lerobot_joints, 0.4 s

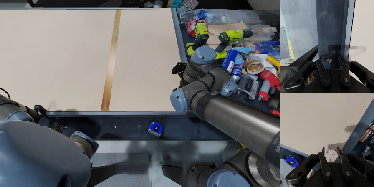R joints -63 -90 -129 -51 90 -1, 418 -245 46, -1 0 -100, 44 -90 0, 46. L joints -31 -72 -146 -52 90 -32, 256 474 30, 0 0 -100, 100 0 0, 60. Camera 88 -11 692, 46 -1 -89, 0 -100 1
{"right_j1.pos": -63.4, "right_j2.pos": -89.7, "right_j3.pos": -128.9, "right_j4.pos": -51.5, "right_j5.pos": 90.4, "right_j6.pos": -0.7, "right_grip.pos": 53, "left_j1.pos": -30.9, "left_j2.pos": -71.6, "left_j3.pos": -146.2, "left_j4.pos": -51.9, "left_j5.pos": 90.3, "left_j6.pos": -31.7, "left_grip.pos": 68}

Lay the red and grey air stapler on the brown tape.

{"right_j1.pos": -63.4, "right_j2.pos": -87.4, "right_j3.pos": -127.1, "right_j4.pos": -55.7, "right_j5.pos": 90.4, "right_j6.pos": -0.7, "right_grip.pos": 85, "left_j1.pos": -30.9, "left_j2.pos": -71.6, "left_j3.pos": -146.2, "left_j4.pos": -51.9, "left_j5.pos": 90.3, "left_j6.pos": -31.7, "left_grip.pos": 69}
